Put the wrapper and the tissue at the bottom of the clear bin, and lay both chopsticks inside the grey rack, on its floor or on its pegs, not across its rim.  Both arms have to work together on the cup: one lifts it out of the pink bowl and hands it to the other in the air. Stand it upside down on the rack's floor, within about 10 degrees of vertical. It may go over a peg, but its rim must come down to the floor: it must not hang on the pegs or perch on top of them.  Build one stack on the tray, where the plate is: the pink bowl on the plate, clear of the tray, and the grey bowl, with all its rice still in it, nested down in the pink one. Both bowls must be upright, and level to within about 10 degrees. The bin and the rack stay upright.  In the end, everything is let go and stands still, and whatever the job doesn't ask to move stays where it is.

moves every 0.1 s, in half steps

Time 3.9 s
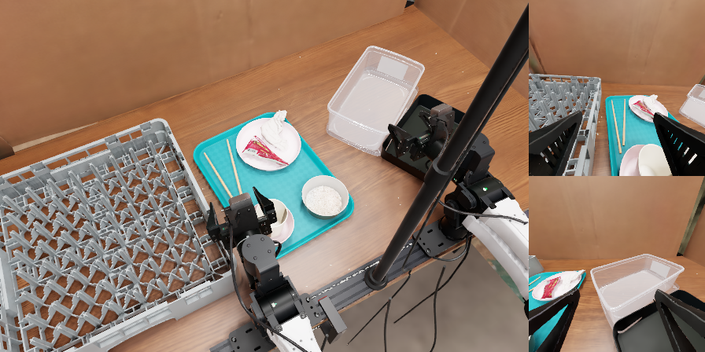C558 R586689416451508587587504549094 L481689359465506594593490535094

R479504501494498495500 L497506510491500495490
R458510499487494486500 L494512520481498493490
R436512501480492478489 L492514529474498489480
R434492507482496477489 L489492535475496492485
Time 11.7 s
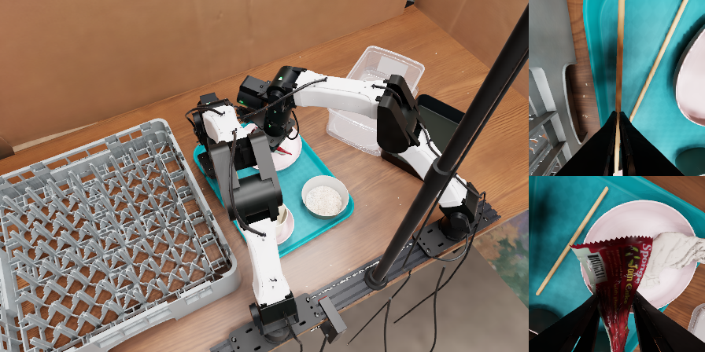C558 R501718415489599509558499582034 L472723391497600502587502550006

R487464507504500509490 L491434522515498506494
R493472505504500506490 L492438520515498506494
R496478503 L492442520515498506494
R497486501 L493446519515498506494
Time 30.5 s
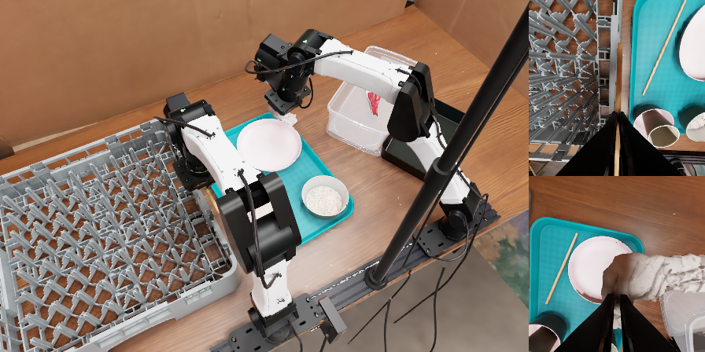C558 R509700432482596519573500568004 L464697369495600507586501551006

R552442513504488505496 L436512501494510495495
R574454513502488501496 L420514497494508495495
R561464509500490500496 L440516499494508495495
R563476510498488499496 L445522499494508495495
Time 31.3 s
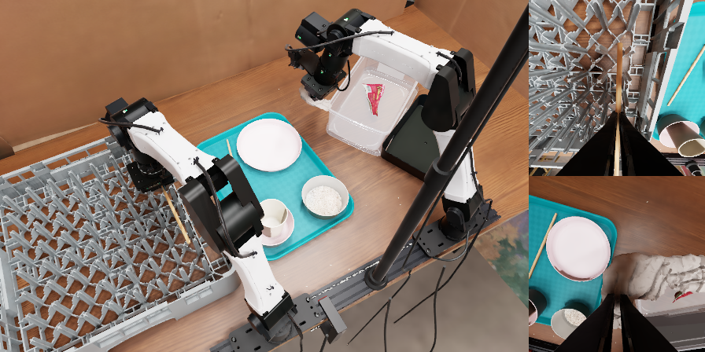C558 R531694437484597516568499573004 L440699368497600504587501550006

R568488508501488503496 L487574503497508496495
R580490505499486502496 L492596498496504495495
R560488506501488503496 L505590487489502490495
R560490506501488503496 L510582485488502489495
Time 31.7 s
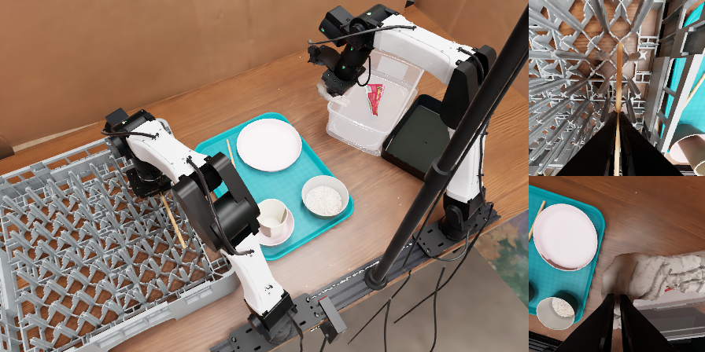C558 R543693440483597515566500576004 L437708369496600506588501548006

R567494505501486503496 L510572489493502492495
R577496503501484503496 L511574488492502494495
R560494506501488503496 L514566485491502491495
R559492503501486503496 L514564485491502491495
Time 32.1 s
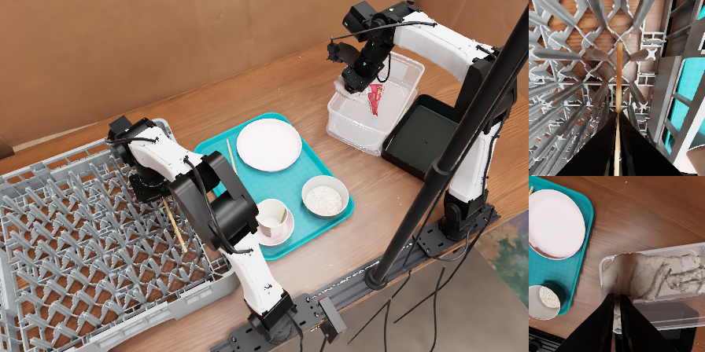C558 R554693442482597514563500578004 L437713369496600506588501548006

R565496504501486503496 L513566488493500492495
R575498502501484503496 L514572487491500491495
R559496503501488503496 L514564485491500491495
R546518501501484503496 L514552485491500491495
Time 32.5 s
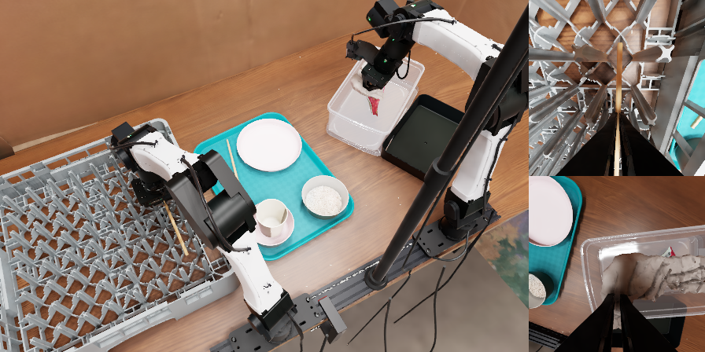C558 R566693445481597514560500580004 L437718369496600506588501547006

R544542498501482503496 L514540485492500494495
R541552494499482502496 L514536487492500494495
R530562490497486501496 L514536487492500494495
R510570489499488502496 L514534487492500494495
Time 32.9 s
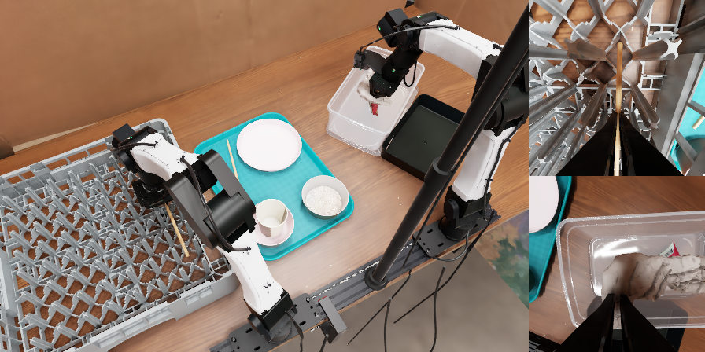C558 R572703446480597513555500584004 L438720369497600505588500548006

R501580485499490502496 L511530488494500495495
R499560484496494503496 L508518493
R502564483495496502496 L504508497
R499576488
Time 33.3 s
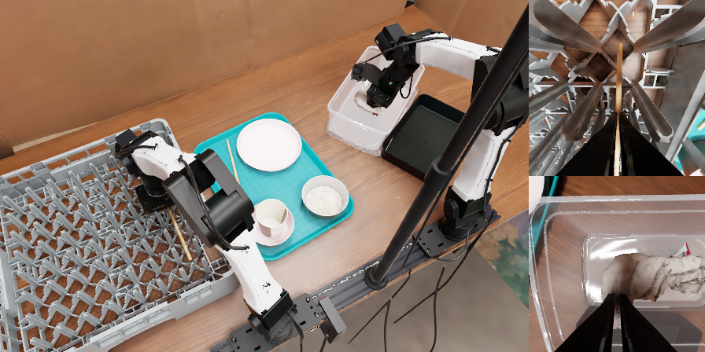C558 R572712446478596516552498585004 L439723368499600503588500548006

R502586483492498498496
R504590479490498497496 L500502500498500499514
R504590479490500497497 L500502500500500500509
R506566480490500497497 L501472503500500500505
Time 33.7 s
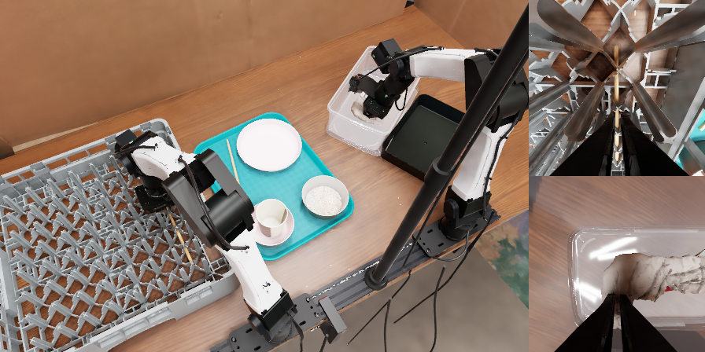C558 R572723446478596516552498585004 L439723367499600502588500548010

R506544480488500496497 L503444504
R503526486492500498497 L499416506
R502522487494500499497 L492398516507502504500
R502522487494500499497 L487386520512500508500
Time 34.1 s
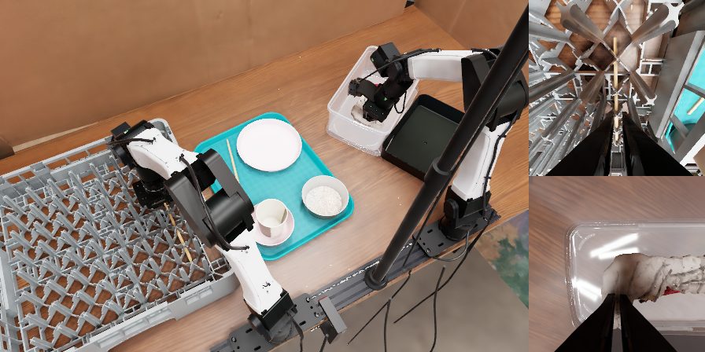C558 R572725445478596515552499585004 L440714365502600497588499548013

R502522487494500499497 L505390534513504509505
R502520487494500499497 L526396545513506509505
R500514491 L534406549515506510500
R498506495497500501540 L550426560517508511508
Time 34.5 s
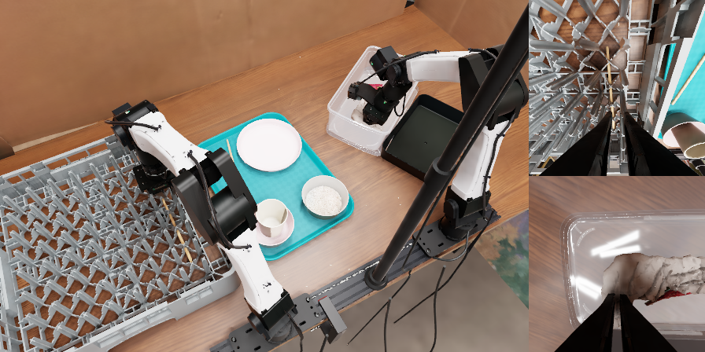C558 R573727444479597512552500585011 L443705370501600498590500544020

R498502499499500502540 L560442562516506508508
R498500499500500500525 L570454565515506506500
R499486497 L571468563515506506505
R501470498 L570478561515506506505
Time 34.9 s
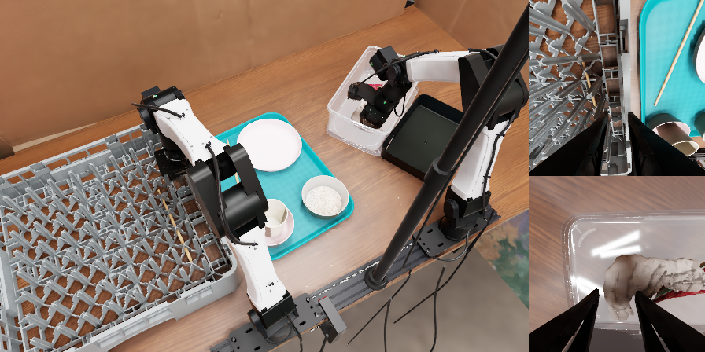C558 R573727443479597511552501585044 L453704379500600500592500538029

R500454500 L570488556513506505500
R495428511 L570504547510506503500
R489400526511500505500 L568516544510504503500
R485382533516500508500 L565526540508504502500
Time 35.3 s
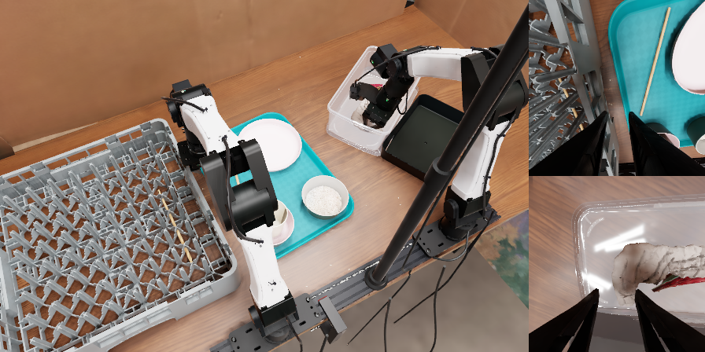C558 R574723440482598505552506585044 L464709388498600504594500533030

R485376533519500507500 L561530538508506502500
R488382528517500506500 L554532534506506501500
R490396524515500506500 L549532527
R491408522515500506500 L541530521500502500500
